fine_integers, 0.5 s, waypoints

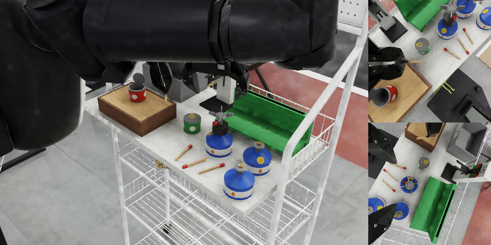R 366 -208 225, 33 13 -93, 38 -92 1, 90. L 390 -9 168, 13 -16 -98, -65 73 -21, 4. Camera -295 -693 720, 61 55 -57, 67 -75 0
36568,-20825,22546,-29739,-5950,-5503,8999,38974,-881,16775,-10955,28634,-3056,436

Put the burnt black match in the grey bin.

37617,-10956,18864,-29740,-3335,-7460,6824,49351,7494,17483,-8969,29274,-3221,0
